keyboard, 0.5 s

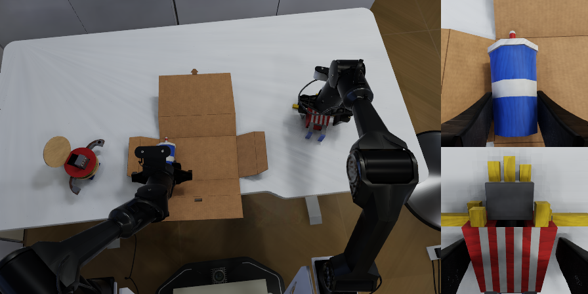R 268 831 405, 0 100 1, 97 0 -24, 85. L -153 820 260, -6 79 61, 100 4 4, 42. Camera 854, -1 93 36, 100 1 0

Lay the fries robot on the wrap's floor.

R> d1 z2 L> s1 z20
